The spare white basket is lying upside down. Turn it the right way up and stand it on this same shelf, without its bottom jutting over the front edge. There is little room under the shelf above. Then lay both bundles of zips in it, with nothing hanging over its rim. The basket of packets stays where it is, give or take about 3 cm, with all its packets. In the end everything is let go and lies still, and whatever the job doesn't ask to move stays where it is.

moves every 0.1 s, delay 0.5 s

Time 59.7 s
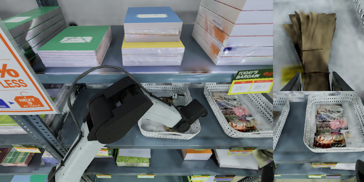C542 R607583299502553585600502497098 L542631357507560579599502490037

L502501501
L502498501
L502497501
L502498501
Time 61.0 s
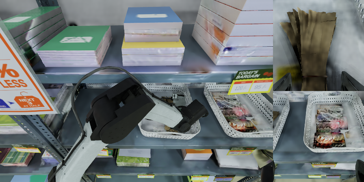C542 R607583299502553585600502497098 L542632358506561579600500492060

L499491500505500500500
L499481500510500499500
L498469500514500499500
L499457497517501499500
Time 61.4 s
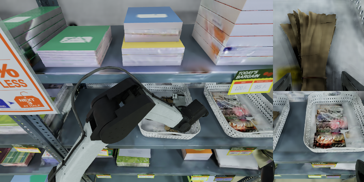C542 R607583299502553585600502497098 L543632358506560580600500492060

L501437493518501497500
L501420490518501496500
L488416488517500495500
L473422486515499496500
L459447487510497498506
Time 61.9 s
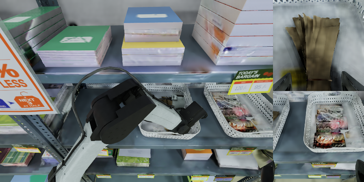C542 R607583299502553585600502497098 L541631358504554584600502494060

L456466489506497499506
L455479490503497500500
L468485494
L468485495502498498500
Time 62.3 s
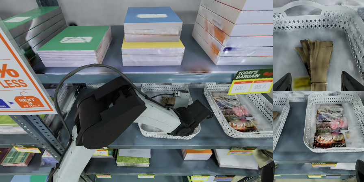C542 R607583299502553585600502497098 L540615355507540591600500493060

L463485496501497498500
L453487495501497498500
L465485497501497497500
L466487497501498497506
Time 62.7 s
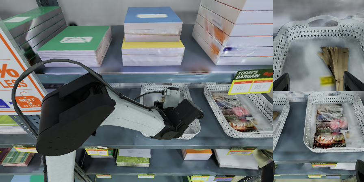C542 R607583299502553585600502497098 L527607350504536593600501496065

L464491497500498497506
L454495495499498498500
L467492497
L470494497498500497500
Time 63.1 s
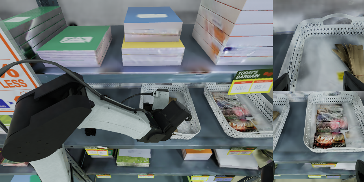C542 R607583299502553585600502497098 L516606348501536593600502498065

L469498497497501498500
L459503496496501499500
L470501496497502498500
L473502496496503498500
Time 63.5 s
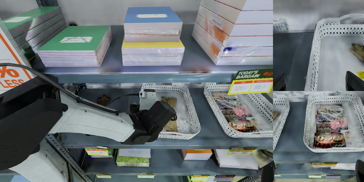C542 R607583299502553585600502497098 L503605347496535593600502503071

L472504497496503498500
L462508497495503498500
L474504497496503498500
L476505497496505498505
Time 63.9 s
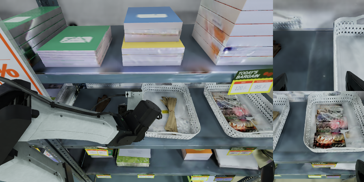C542 R607583299502553585600502497098 L491606347493537593600501507071

L475507497495505498505
L463513496493504498500
L478508497495505498500
L481511497494507498500
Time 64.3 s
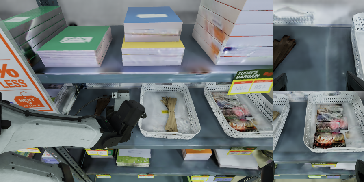C542 R607583299502553585600502497098 L479608346490540591599501511071

L479516497492507499500
L478516496493506499500
L482515497493507498500
L487516497493509498500
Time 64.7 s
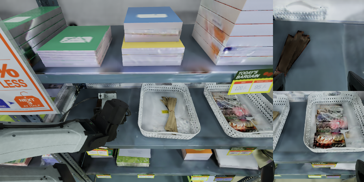C542 R607583299502553585600502497098 L468610346488543589599500514075

L487515498493508498500
L492512498495509497500
L502505499497509497500
L503504499498509497500
